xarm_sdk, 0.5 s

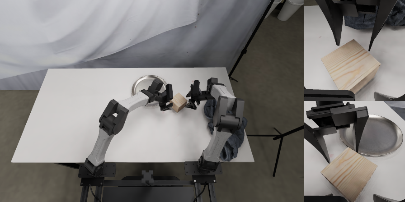R 397 -246 66, 20 81 -55, 97 -24 1, 74. L 393 -134 43, 3 -82 -57, -100 0 -6, 73. Camera -94 -19 975, 48 0 -88, -2 -100 -1
right.set_servo_cartesian([396.9, -246.4, 65.6, 179.0, -56.8, 77.0])
right.set_gripper_position(850)
left.set_servo_cartesian([393.1, -134.4, 43.3, -173.9, -54.9, -95.1])
left.set_gripper_position(841)

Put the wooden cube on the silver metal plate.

right.set_servo_cartesian([393.4, -238.1, 51.3, 181.5, -56.5, 73.8])
left.set_servo_cartesian([401.2, -145.3, 43.2, -171.0, -55.5, -96.4])
left.set_gripper_position(848)
